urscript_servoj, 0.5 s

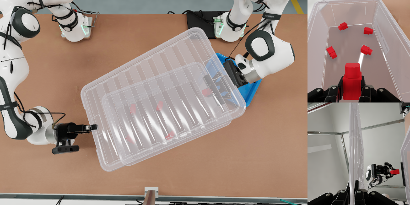R joints -15 64 27 -69 84 88 -31, 713 -224 309, -7 94 34, -14 33 -93, 10. L joints -27 1 12 -135 -68 137 115, 520 287 231, 16 -69 -70, -97 -24 1, 32. Camera 865 35 1058, -33 -2 -94, -1 100 -2
servoj([-0.2536, 1.1230, 0.4739, -1.1971, 1.4623, 1.5359, -0.5497]) # right
rq_move(227) # right
servoj([-0.4626, 0.0246, 0.2075, -2.3574, -1.1910, 2.3961, 2.0073]) # left
rq_move(163) # left

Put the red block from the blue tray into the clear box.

rq_move(253) # right
servoj([-0.5220, 0.3960, 0.0887, -2.1212, -1.4677, 2.5187, 2.1780]) # left
rq_move(254) # left
